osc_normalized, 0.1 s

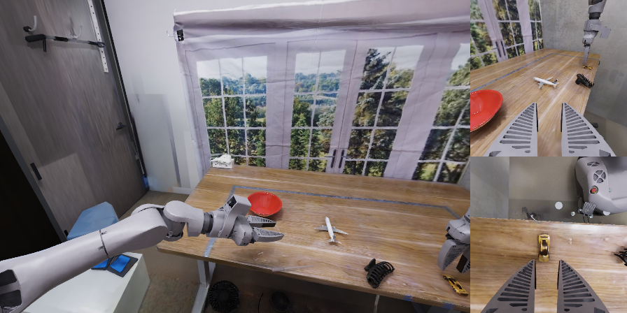R 432 -639 54, 1 0 -100, 17 99 1, 42. L 514 -104 125, 28 -87 -41, -95 -31 0, 45. Base. Camera 41 26 616, 91 0 -42, 0 -100 -1

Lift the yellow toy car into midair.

[-0.018, -0.008, -0.063, 0.001, 0.006, -0.003, 0.27, 0.000, 0.000, 0.000, 0.000, 0.000, 0.000, 0.23, 0.000, 0.000, 0.000]
